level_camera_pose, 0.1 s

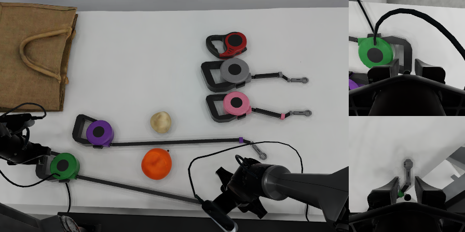R 98 826 115, 1 100 -2, 67 -2 -74, 30. L -441 802 217, 0 100 -1, -100 0 -1, 30. Camera 864, -7 92 38, 100 7 0
R524706279501600498567498426030 L390700304500600499400500499030

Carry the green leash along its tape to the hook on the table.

R525707279501600498567498426030 L390700304500600499400500499031
